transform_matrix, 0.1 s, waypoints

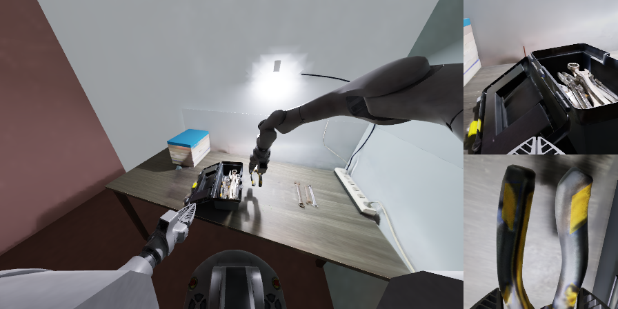R 516 -129 149, 37 -2 -93, 4 100 0, 61. L 280 201 130, 93 -25 -28, -30 -95 -14, 0. Base. Camera -119 25 652, 86 0 -51, 0 -100 1
right matrix: -0.928 0.042 0.369 0.516 0.038 0.999 -0.017 -0.129 -0.370 -0.001 -0.929 0.149; gripper: 0.061
left matrix: 0.227 -0.297 0.927 0.280 -0.207 -0.945 -0.252 0.201 0.951 -0.135 -0.277 0.130; gripper: 0.000
base: 0.000 0.000 0.000

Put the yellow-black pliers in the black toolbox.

right matrix: -0.942 0.021 0.335 0.505 0.018 1.000 -0.014 -0.079 -0.335 -0.007 -0.942 0.169; gripper: 0.020
left matrix: 0.232 -0.294 0.927 0.280 -0.204 -0.947 -0.249 0.201 0.951 -0.132 -0.279 0.130
base: 0.000 0.000 0.001
